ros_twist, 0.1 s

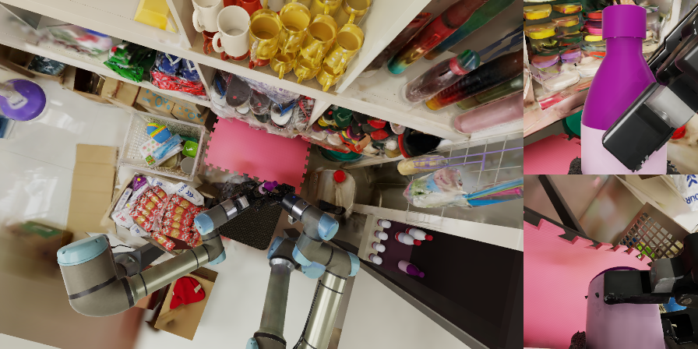R 368 -294 689, 49 56 -67, -37 83 42, 46. L 364 -281 657, 38 -83 -42, -91 -41 -1, 47. Camera 372 -226 1601, 6 -5 -100, -8 -100 4

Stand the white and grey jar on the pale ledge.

right_twist: {linear: {x: 0.000, y: 0.000, z: 0.000}, angular: {x: 0.00, y: 0.00, z: 0.00}}
right_gripper: {position: 0.007}
left_twist: {linear: {x: 0.000, y: -0.001, z: 0.007}, angular: {x: -0.10, y: 0.00, z: 0.00}}
left_gripper: {position: 0.075}
